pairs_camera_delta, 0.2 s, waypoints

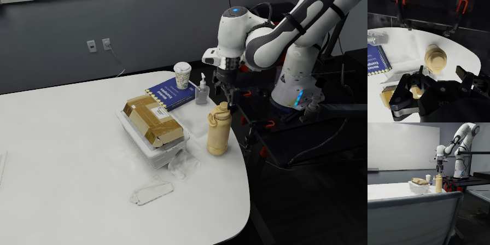R 152 -79 1012, 1 70 71, 40 65 -65, 88. Camera 935, 0 -71 -70

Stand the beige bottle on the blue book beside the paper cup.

position x=+2 y=+30 z=+33 rotation rx=-0.8 ry=-0.8 rz=+0.0
